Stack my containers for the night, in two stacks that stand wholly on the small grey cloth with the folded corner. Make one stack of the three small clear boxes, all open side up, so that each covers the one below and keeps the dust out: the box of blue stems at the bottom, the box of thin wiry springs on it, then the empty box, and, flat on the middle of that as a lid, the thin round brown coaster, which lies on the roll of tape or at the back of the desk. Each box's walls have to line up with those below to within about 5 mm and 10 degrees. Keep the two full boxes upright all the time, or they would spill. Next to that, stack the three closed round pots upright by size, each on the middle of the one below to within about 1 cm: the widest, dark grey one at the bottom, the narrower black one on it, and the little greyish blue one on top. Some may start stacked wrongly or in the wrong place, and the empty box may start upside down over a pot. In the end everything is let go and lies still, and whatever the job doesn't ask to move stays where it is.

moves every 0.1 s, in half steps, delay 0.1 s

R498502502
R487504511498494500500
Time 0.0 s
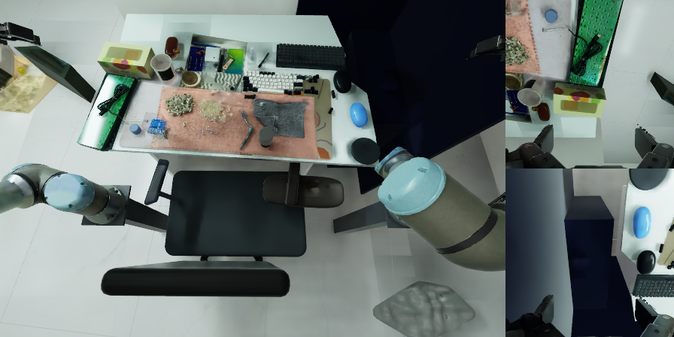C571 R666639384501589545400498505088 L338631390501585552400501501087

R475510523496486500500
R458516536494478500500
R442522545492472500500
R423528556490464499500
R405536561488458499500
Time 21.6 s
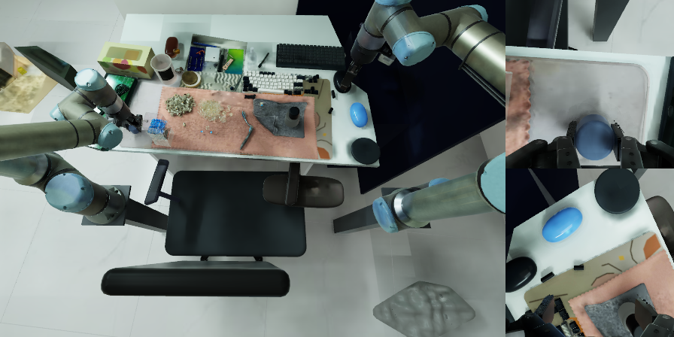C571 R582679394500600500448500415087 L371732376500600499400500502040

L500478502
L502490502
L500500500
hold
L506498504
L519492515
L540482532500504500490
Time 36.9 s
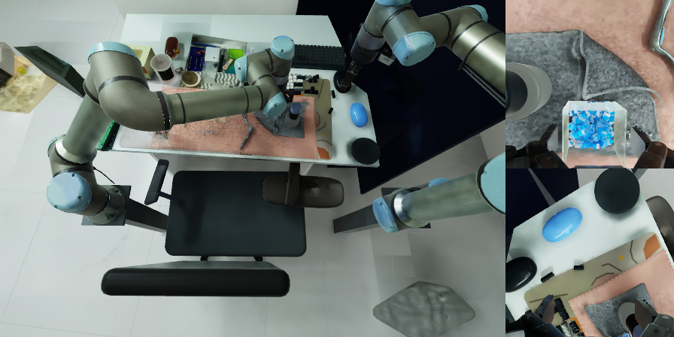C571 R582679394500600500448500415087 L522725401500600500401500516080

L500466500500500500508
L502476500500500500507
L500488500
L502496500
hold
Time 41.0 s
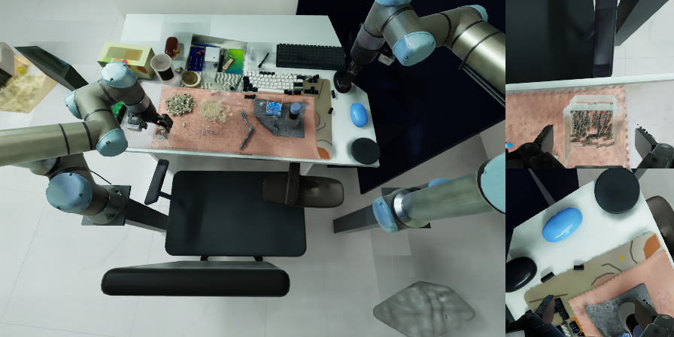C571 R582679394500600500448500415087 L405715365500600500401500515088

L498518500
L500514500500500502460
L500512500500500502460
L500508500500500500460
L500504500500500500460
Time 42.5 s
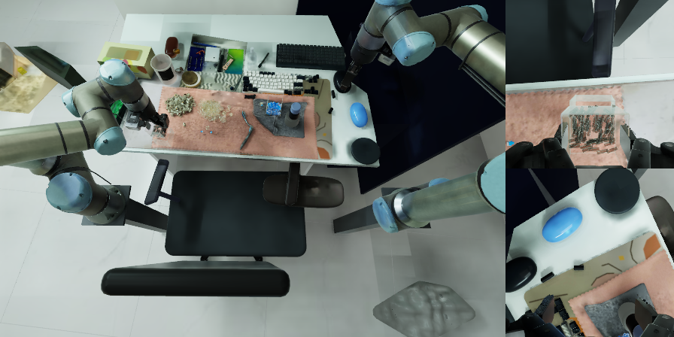C571 R582679394500600500448500415087 L405712365500600500401500515060

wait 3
L506498502
L523490511
L551478525
L580466536
L606460548
L627456555
L647458562
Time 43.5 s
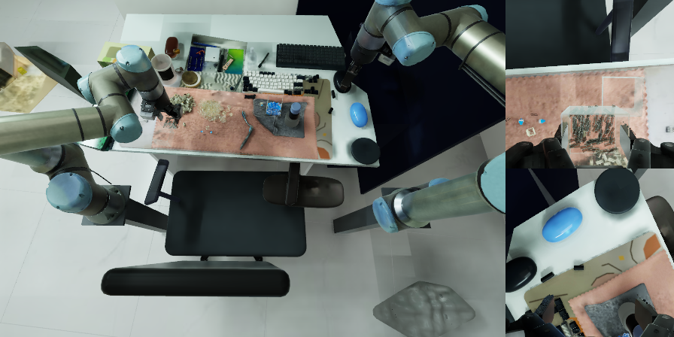C571 R582679394500600500448500415087 L424704374500600500401500515060

L663464564
L675472567
L683482566
L687494562
L687508556
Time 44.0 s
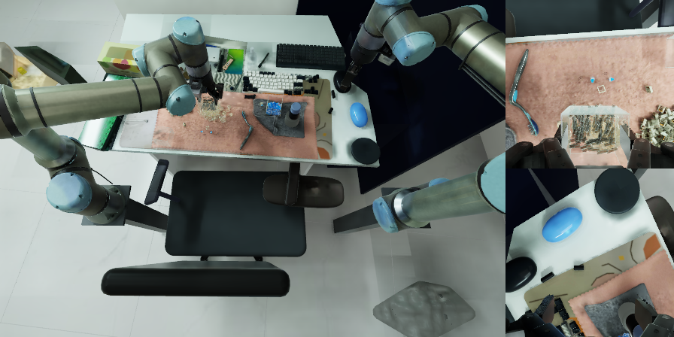C571 R582679394500600500448500415087 L465698389500600500401500515059

L682520549500502500490
L672532541
L658540534
L643546525
L625546520
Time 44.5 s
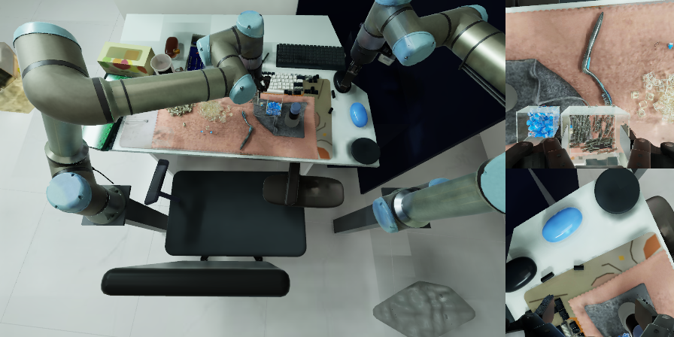C571 R582679394500600500448500415087 L504705399500600500401500516059

L607546514
L584542508
L560534503
L534522502
L514510501
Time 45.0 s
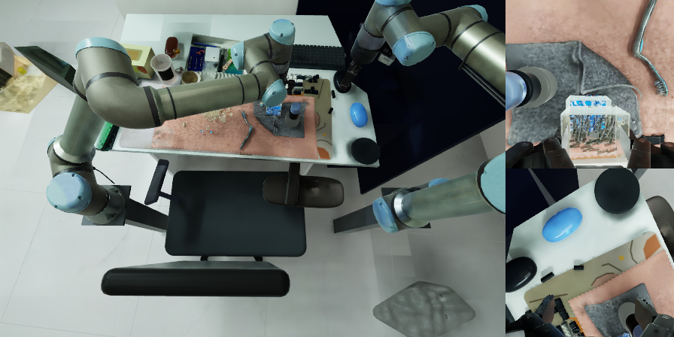C571 R582679394500600500448500415087 L522713401500600500401500516059

L504502500
hold
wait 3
L500508498
L500514498
L500520498
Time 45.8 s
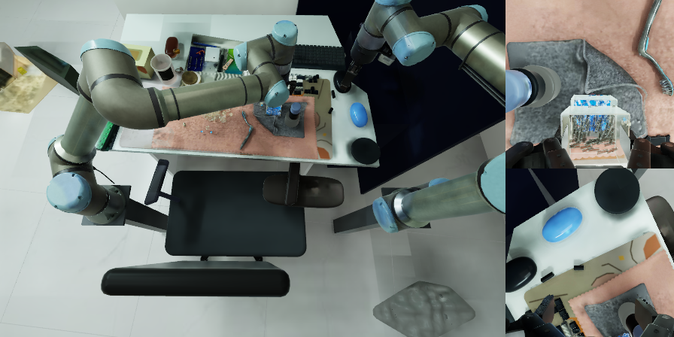C571 R582679394500600500448500415087 L523714401500600500401500516059

L498520500
L498518500
L498514500
L500510500500502502521
L500506500500502502521
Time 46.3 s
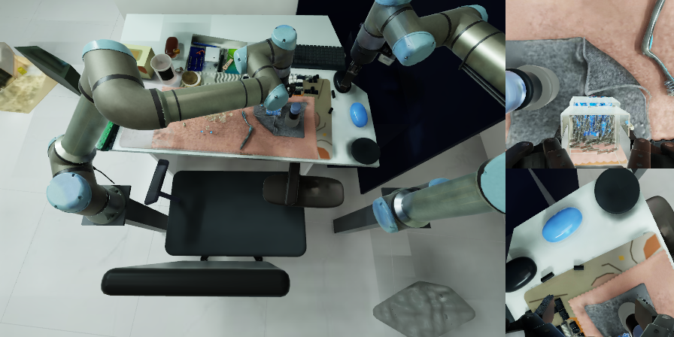C571 R582679394500600500448500415087 L522717401500600500401500516059

L500502500500502500521
L498502500500500500514
L498490500
L500478500
L500470500
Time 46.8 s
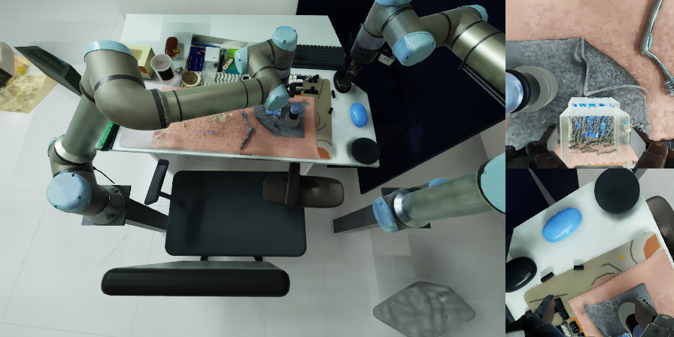C571 R582679394500600500448500415087 L522717401499600500401499517080

L500468500
L500468500
L502468500
L500468500500500498507
L500468500500500498507
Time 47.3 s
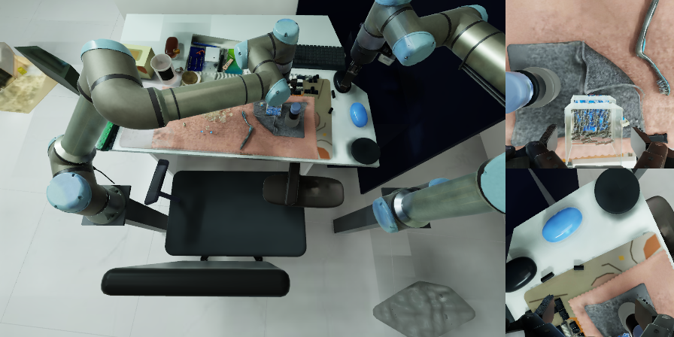C571 R582679394500600500448500415087 L522710401499600500401499517081

L500478500500500498507
L500490502
L500496502
L500496502
L500496500
L500496500
hold
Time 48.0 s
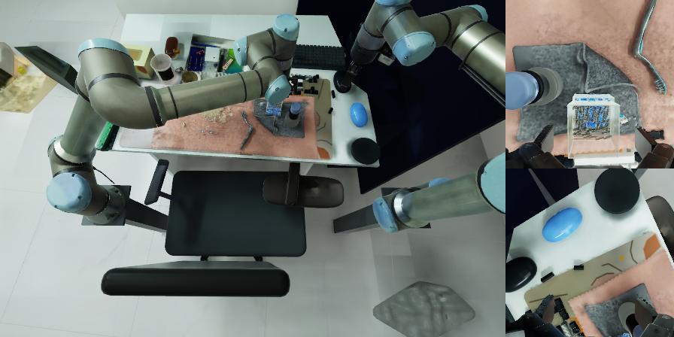C571 R582679394500600500448500415087 L523708401500600500401500517087

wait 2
L494498500
L482494499
L462490498
L440484495
L418480492
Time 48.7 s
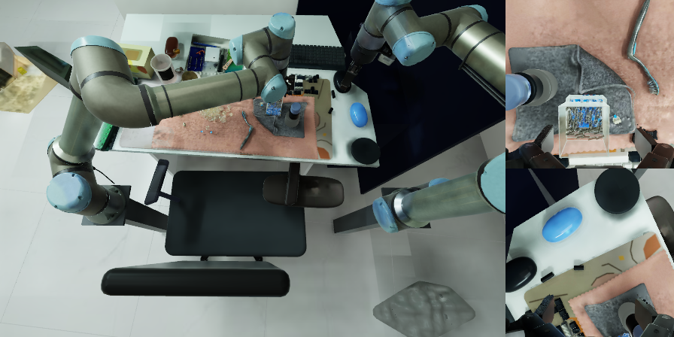C571 R582679394500600500448500415087 L517706400500600500401500517087

L401478487
L383480482
L365484477
L349490470
L338496464
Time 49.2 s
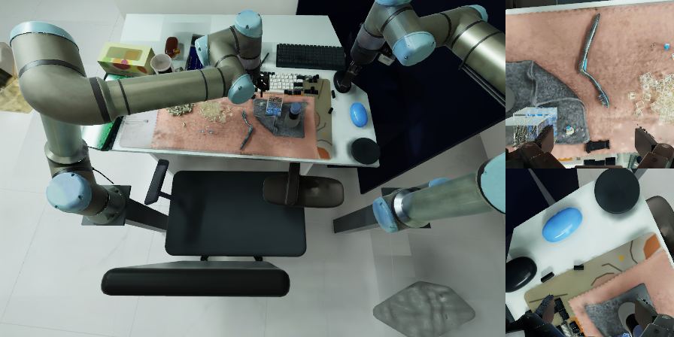C571 R582679394500600500448500415087 L489702396500600500401500517087

L330504455
L324514449
L321524443
L321532439
L327538435
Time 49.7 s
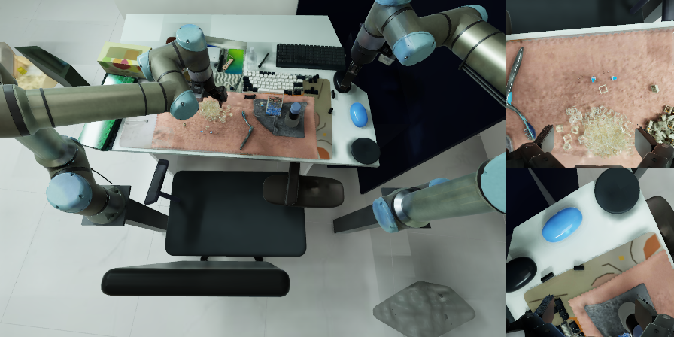C571 R582679394500600500448500415087 L448706384500600500401500517087

L337544436
L349548436
L365550441
L385546448
L406540457
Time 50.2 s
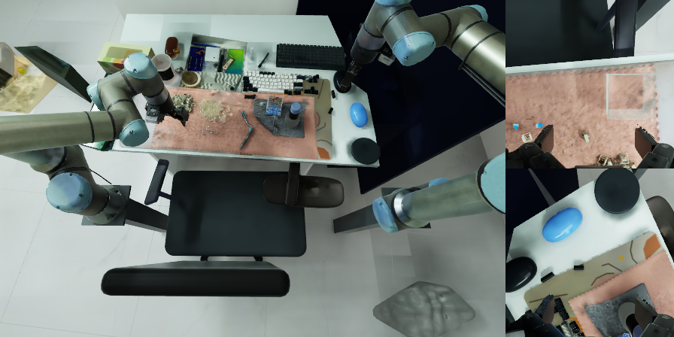C571 R582679394500600500448500415087 L414716370500600500401500517087

L430530466
L457520480
L482510491
L496504498
hold
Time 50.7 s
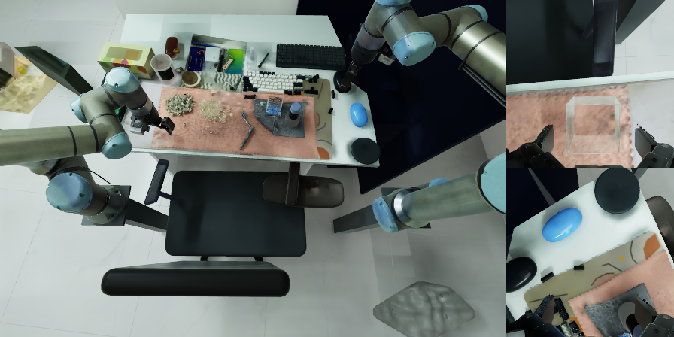C571 R582679394500600500448500415087 L405720365500600500401500517087

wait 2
L500510500
L500520500
L502528502
L502528502
L502526502
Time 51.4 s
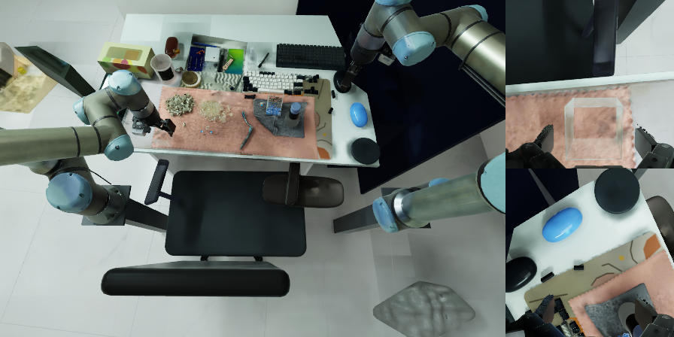C571 R582679394500600500448500415087 L405724365500600500401500517087

L500526500500498502500
L500518500
L500516500
L500516502
L500518502
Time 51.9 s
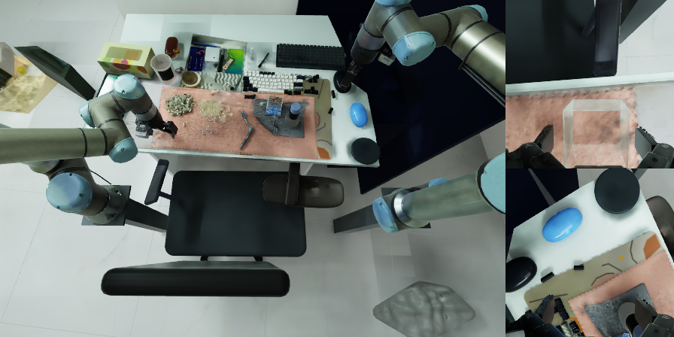C571 R582679394500600500448500415087 L405729365500600500401500516087

L500514502500498500460
L498512500500498500460
L498508500500498500460
L498504500500500500460
L500502500500500500460
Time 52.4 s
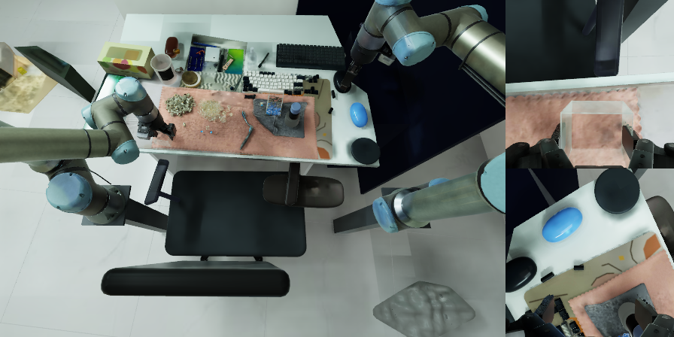C571 R582679394500600500448500415087 L405731366500600500401500515064

L500502500500500500460
L498490500500500500460
L498478500
L500466500
L502466502
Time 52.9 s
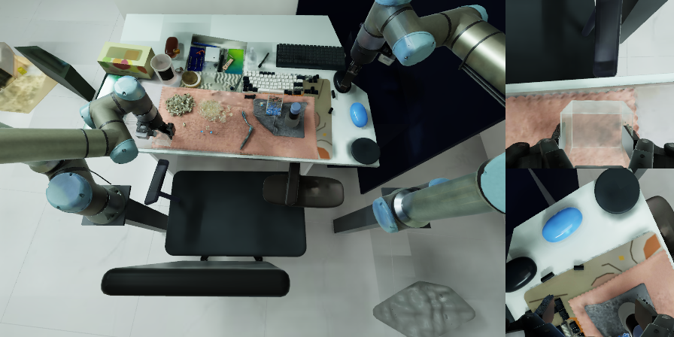C571 R582679394500600500448500415087 L405728365500600500401500515064

L502478502
L502490502
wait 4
L506498502
L520490509
L543480520
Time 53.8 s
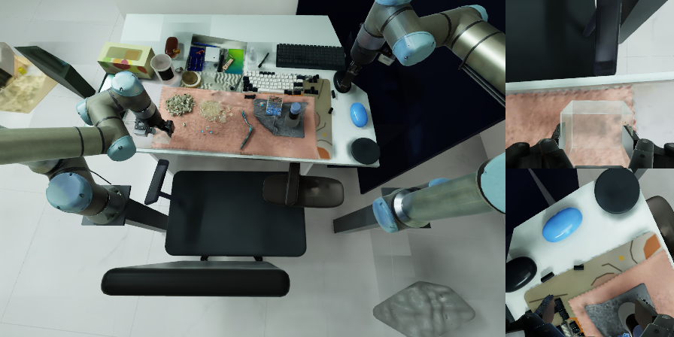C571 R582679394500600500448500415087 L406725366500600500401500515064

L566470531
L590464543
L608458550
L625452555
L637450557
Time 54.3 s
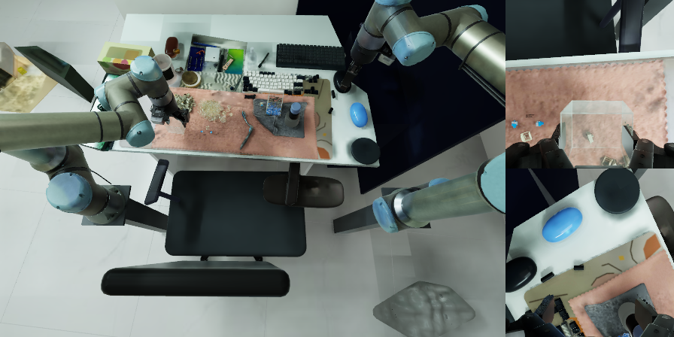C571 R582679394500600500448500415087 L427716376500600500401500515064

L649450560
L657454558
L663458556
L664462552
L664468550
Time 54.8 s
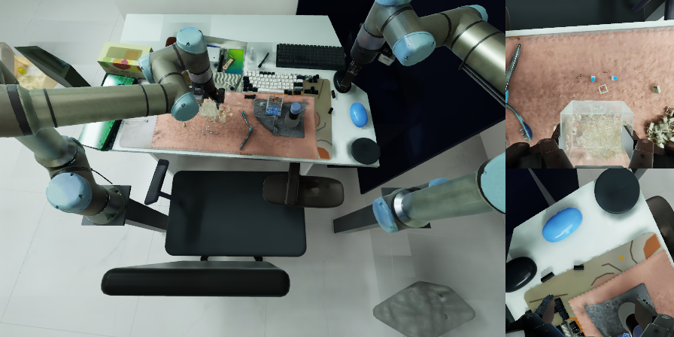C571 R582679394500600500448500415087 L464705390500600500401500515064

L660474544
L654480538
L645486531
L633492525500502500490
L621498518
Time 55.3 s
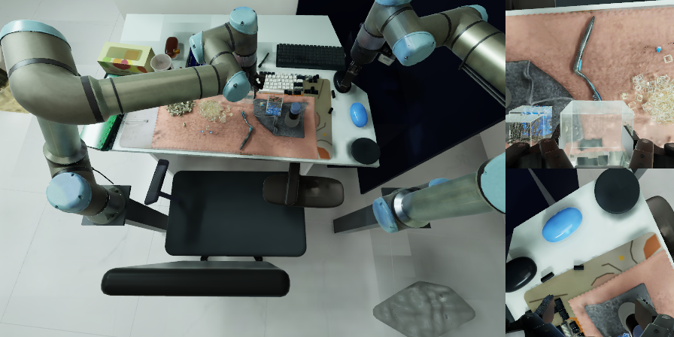C571 R582679394500600500448500415087 L499699399500600500401500515064

L607502514
L594506509
L576508506
L560508503
L544508502
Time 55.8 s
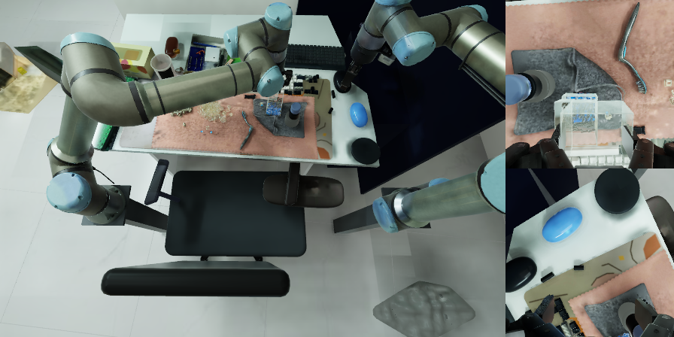C571 R582679394500600500448500415087 L519700401500600500401500516064

L526506499
L512504499
L504502498
hold
hold
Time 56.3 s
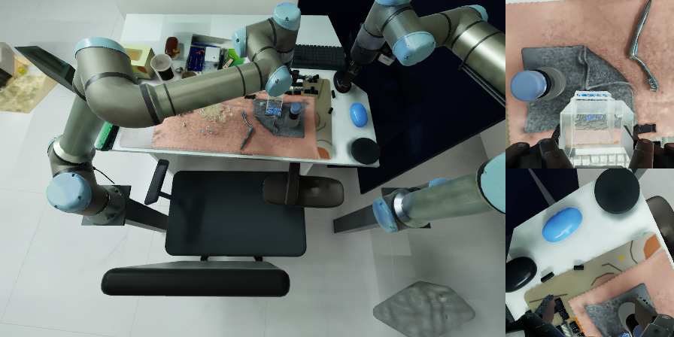C571 R582679394500600500448500415087 L522700401500600500401500516064

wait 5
L498508500
L498514500
L498520500500502500490
L498518500
L498518500
L498514500
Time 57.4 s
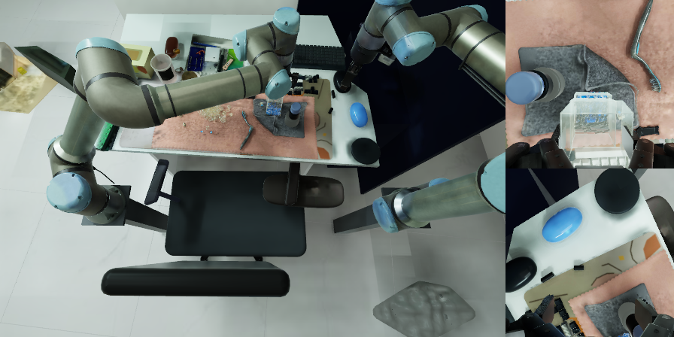C571 R582679394500600500448500415087 L522703401500600500401500517064

L500510500500500502516
L498506500500500502516
L500504500500500502516
L500502500500500500511
L500492500
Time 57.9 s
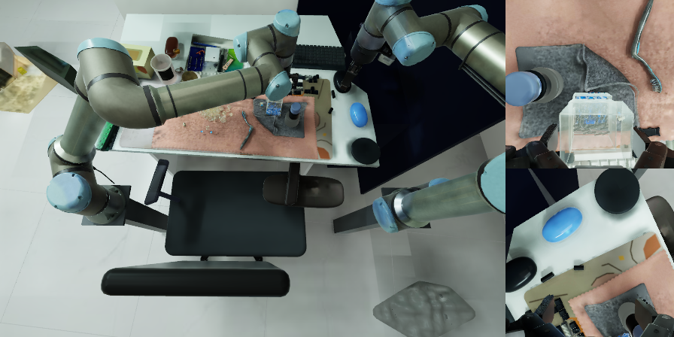C571 R582679394500600500448500415087 L522705401499600500401499517080

L500480500
L498470500
L500466500
L500466500
L500466500
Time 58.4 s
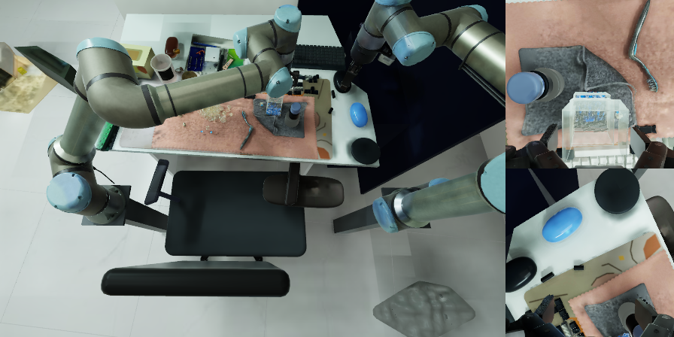C571 R582679394500600500448500415087 L522700401499600500401499517080

L500466500
L500466500
L500466500500500498508
L500466500500500498508
L500478500500500500507
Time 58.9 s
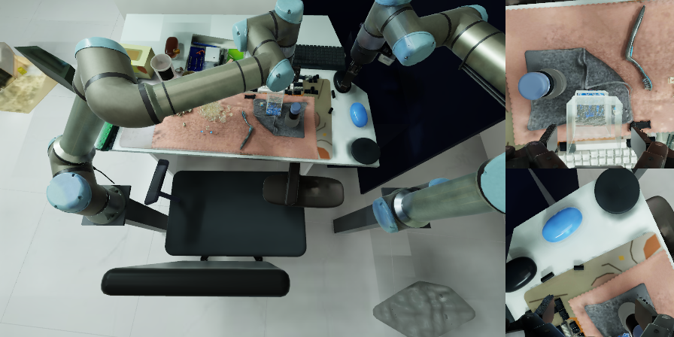C571 R582679394500600500448500415087 L522693401500600500401500517088

L500488500
hold
hold
hold
L487506513500496500500
L454520546500486500500
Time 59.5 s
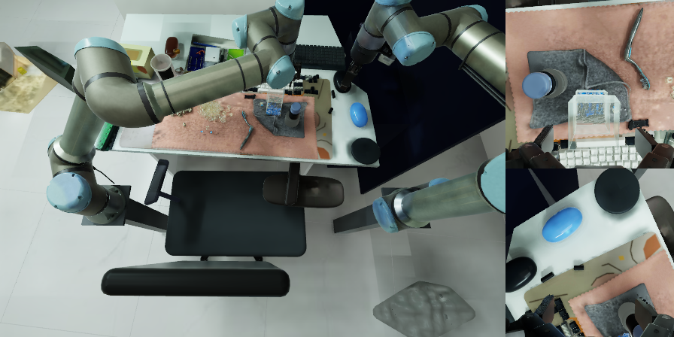C571 R582679394500600500448500415087 L522692401499600500401499516088

L403536591500470500500
L349552626500454498500
L302566642500444498500
L265576638500436500500
L241578621500434500500
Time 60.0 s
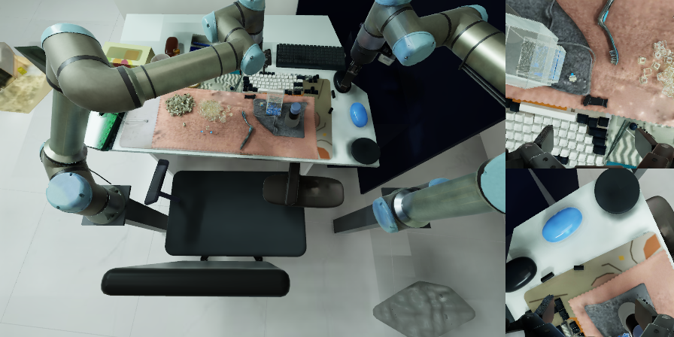C571 R582679394500600500448500415087 L487705428500600500402500481088

L233578594500434500500
L244572563502438498500
L276562537500446500500
L323546515500458500500
L388528506500474500500
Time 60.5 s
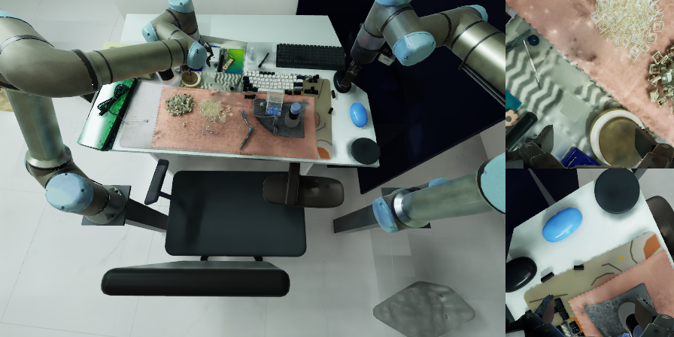C571 R582679394500600500448500415087 L432722442499600499421499439088

L450510499502488500500
L488500501
hold
hold
hold
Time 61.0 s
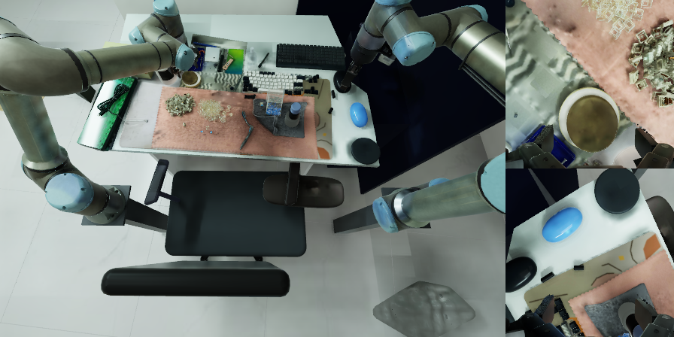C571 R582679394500600500448500415087 L426723442499600500424500435088

L500508500
L500518502
L500526502
L498530500
L498530500
L498530500
L498530502
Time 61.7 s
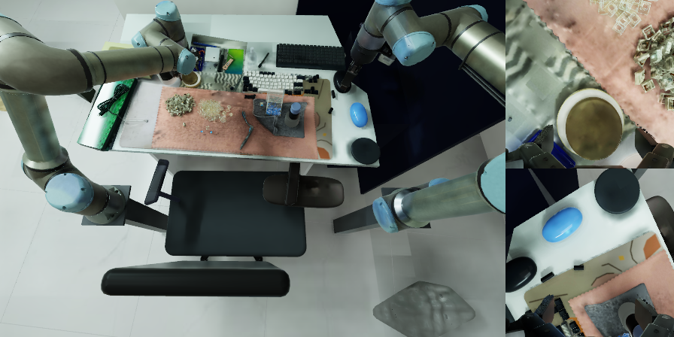C571 R582679394500600500448500415087 L426729442500600500424500435088

L498530500
L498522500
L498514500
L498508500498500500460
L498508500498500500460
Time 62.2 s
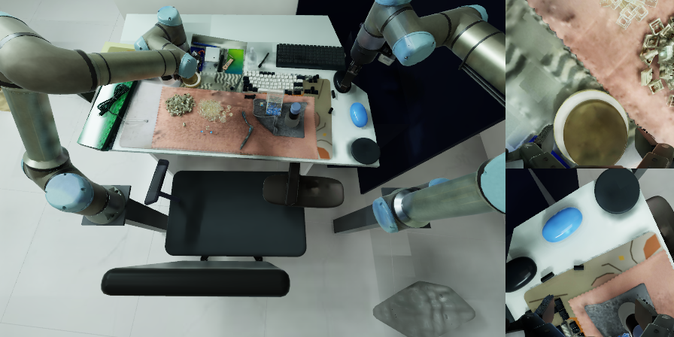C571 R582679394500600500448500415087 L426733442499600500424500435086

L498504500500500500460
L500502500500500500460
L498502500500500500460
L498502498500500500460
L500490500500500500460
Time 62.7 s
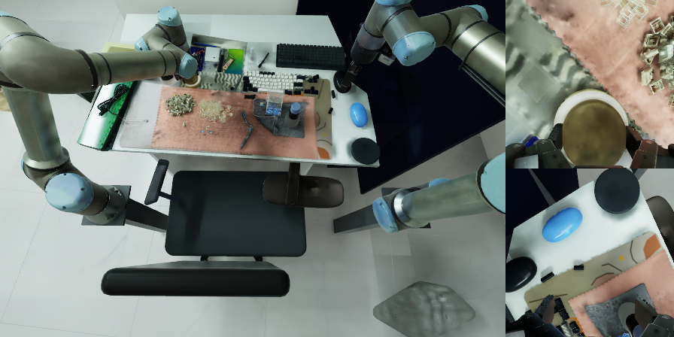C571 R582679394500600500448500415087 L426733442500600500424500435069

L498478500
L500468500
L500466500
L500466502
L500466502
